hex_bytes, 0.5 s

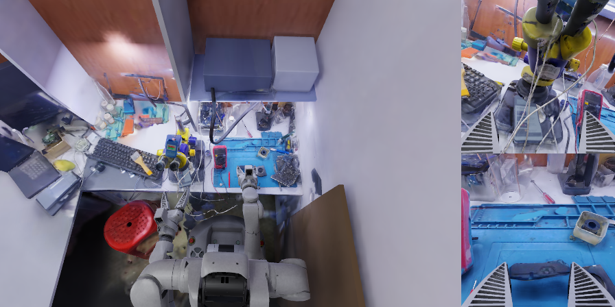R 109 1292 470, 1 68 73, 100 -2 0, 87. L -254 1161 294, 3 37 93, 94 -32 10, 119. Camera 1338, 1 92 40, 100 -1 0

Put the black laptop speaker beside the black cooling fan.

6E080D79A7B67FC83F4F8800800800800800800022
